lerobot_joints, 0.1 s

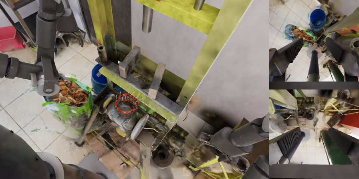R joints -57 64 88 -103 34 135 12, 460 -404 976, -2 3 -100, 0 -100 -3, 74. L joints -130 -112 110 -109 27 149 -43, 468 328 1091, 11 14 -98, 62 -79 -4, 61. Camera 181 -251 1654, 41 31 -86, 62 -79 0
{"right_j1.pos": -56.5, "right_j2.pos": 64.2, "right_j3.pos": 88.2, "right_j4.pos": -102.9, "right_j5.pos": 34.4, "right_j6.pos": 134.9, "right_j7.pos": 12.0, "right_grip.pos": 99, "left_j1.pos": -130.2, "left_j2.pos": -112.5, "left_j3.pos": 109.5, "left_j4.pos": -109.0, "left_j5.pos": 26.8, "left_j6.pos": 149.4, "left_j7.pos": -43.2, "left_grip.pos": 81}

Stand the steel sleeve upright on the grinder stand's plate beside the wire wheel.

{"right_j1.pos": -56.5, "right_j2.pos": 64.2, "right_j3.pos": 88.2, "right_j4.pos": -102.9, "right_j5.pos": 34.4, "right_j6.pos": 134.9, "right_j7.pos": 12.0, "right_grip.pos": 99, "left_j1.pos": -131.7, "left_j2.pos": -113.0, "left_j3.pos": 120.1, "left_j4.pos": -109.2, "left_j5.pos": 20.3, "left_j6.pos": 150.7, "left_j7.pos": -53.7, "left_grip.pos": 85}
